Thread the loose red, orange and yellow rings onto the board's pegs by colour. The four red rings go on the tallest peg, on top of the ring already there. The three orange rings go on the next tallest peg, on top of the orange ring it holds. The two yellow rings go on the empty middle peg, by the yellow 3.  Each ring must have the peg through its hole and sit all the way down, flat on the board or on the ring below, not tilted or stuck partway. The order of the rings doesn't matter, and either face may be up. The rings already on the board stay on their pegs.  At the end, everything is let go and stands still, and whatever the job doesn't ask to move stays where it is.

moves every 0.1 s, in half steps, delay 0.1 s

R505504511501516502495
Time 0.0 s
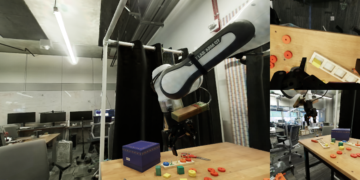C492 R545547388523597508409525468084e607453294

R508506520502532506495
R517512543502546508491
R522518560503554510495
R526522578503554511491
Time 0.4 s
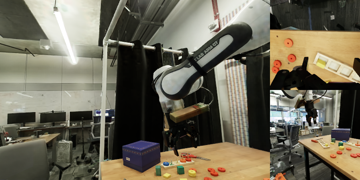C492 R548549392523597506404524484073e606453296

R527526588503552511495
R522524579501542510500
R523524581502542508495
R524524585502542508495
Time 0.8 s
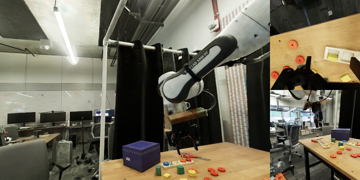C492 R552552401520598503402520505068e603452302

R522522579504538507500
R526524584504538507495
R529526589504540505495
R527522582504536505500
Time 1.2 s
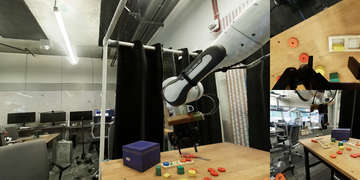C492 R557556413516599500405515526058e601452312

R528526586504538505500
R529528589504542505500
R527524582503538503500
R529528587503538503500
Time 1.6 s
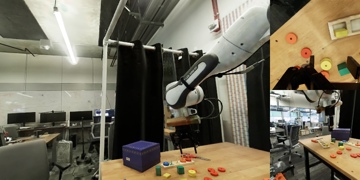C492 R561559422513599499410512542058e600452320

R530530591504540505500
R527528582506536505500
R530532585504538505500
R531534589504542505500
